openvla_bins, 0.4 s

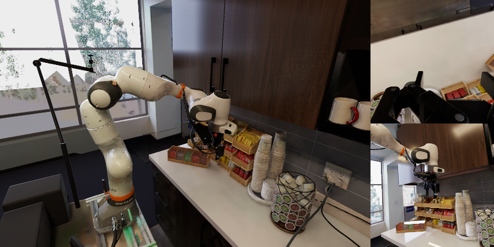R 145 156 1036, -3 82 58, -33 -55 76, 88. Camera 929, 0 -93 -36

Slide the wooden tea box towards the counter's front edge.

126 130 157 129 123 120 231
